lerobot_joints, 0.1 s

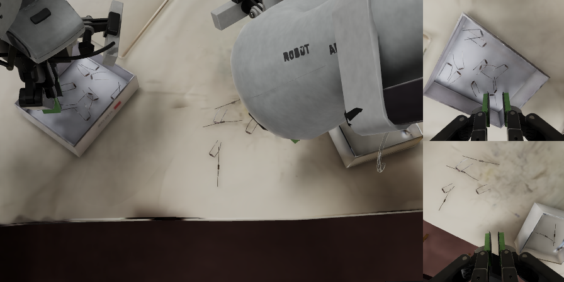R joints 31 -7 7 -162 6 146 -4, 257 -95 71, -14 -5 -99, 60 -80 -5, 12. L joints -3 0 -9 -162 1 154 75, 321 226 34, -14 3 -99, -99 -3 14, 21. Camera -14 2 689, 38 1 -93, -1 -100 -2
{"right_j1.pos": 31.2, "right_j2.pos": -7.5, "right_j3.pos": 6.5, "right_j4.pos": -161.9, "right_j5.pos": 6.1, "right_j6.pos": 145.8, "right_j7.pos": -3.8, "right_grip.pos": 14, "left_j1.pos": -3.4, "left_j2.pos": 0.1, "left_j3.pos": -9.3, "left_j4.pos": -161.8, "left_j5.pos": 1.1, "left_j6.pos": 153.5, "left_j7.pos": 75.2, "left_grip.pos": 24}

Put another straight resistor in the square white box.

{"right_j1.pos": 33.7, "right_j2.pos": -3.4, "right_j3.pos": 10.3, "right_j4.pos": -159.4, "right_j5.pos": 7.5, "right_j6.pos": 148.7, "right_j7.pos": 6.4, "right_grip.pos": 14, "left_j1.pos": -3.4, "left_j2.pos": 0.1, "left_j3.pos": -9.3, "left_j4.pos": -161.7, "left_j5.pos": 1.1, "left_j6.pos": 153.5, "left_j7.pos": 75.2, "left_grip.pos": 25}
